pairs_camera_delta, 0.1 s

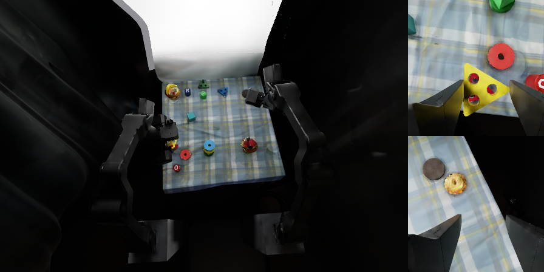R 262 -127 874, 15 -1 99, 94 30 -14, 47. L -131 31 846, 40 27 88, 18 91 -36, 44. Camera 875, -1 -38 -93

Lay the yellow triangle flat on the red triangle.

R: position x=+0 y=+0 z=+0 grip=+1 | L: position x=-2 y=+1 z=+3 rotation rx=+0.0 ry=-0.1 rz=+0.0 grip=-5
